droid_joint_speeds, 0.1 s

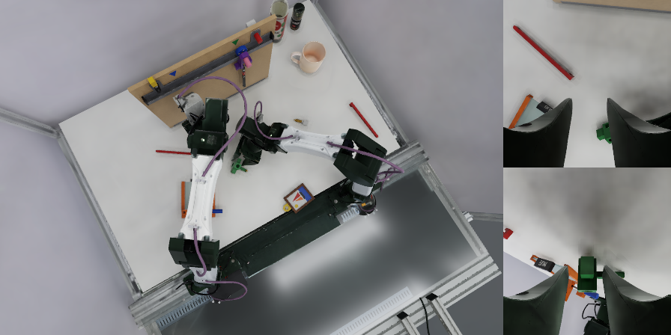R joints 36 115 72 -23 -17 90, 311 21 26, 16 46 -88, -74 -54 -41, 38. L joints -36 118 112 -59 -27 -34, 414 87 156, 57 17 -80, 13 -98 -12, 39. Camera 166 55 958, 10 -6 -99, -49 -87 1

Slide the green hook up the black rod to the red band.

[0.01, -0.01, 0.00, 0.00, 0.00, 0.01, 0.56, 0.00, 0.00, 0.00, 0.00, 0.00, 0.00, 0.55]
